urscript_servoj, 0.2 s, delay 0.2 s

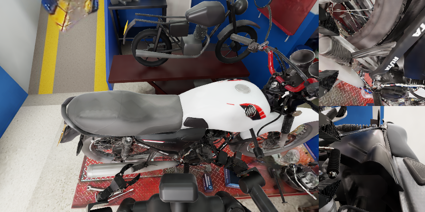R joints 53 -49 -39 -139 -64 -4 43, 323 -192 563, 49 86 11, 87 -49 -4, 70. L joints 57 13 44 -155 17 9 -59, 257 225 440, 65 -66 -38, -76 -59 -27, 65. Camera -61 75 1482, 63 -3 -78, -6 -100 -1
servoj([0.9321, -0.8611, -0.6866, -2.4214, -1.1219, -0.0663, 0.7576]) # right
rq_move(85) # right
servoj([0.9967, 0.2281, 0.7761, -2.7048, 0.2896, 0.1624, -1.0286]) # left
rq_move(97) # left

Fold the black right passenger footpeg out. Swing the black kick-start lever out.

servoj([1.1326, -0.6505, -0.7725, -2.5821, -1.0492, -0.0906, 0.8506]) # right
rq_move(86) # right
servoj([1.2971, 0.0406, 0.5732, -2.7378, 0.0897, -0.1533, -0.8430]) # left
rq_move(100) # left
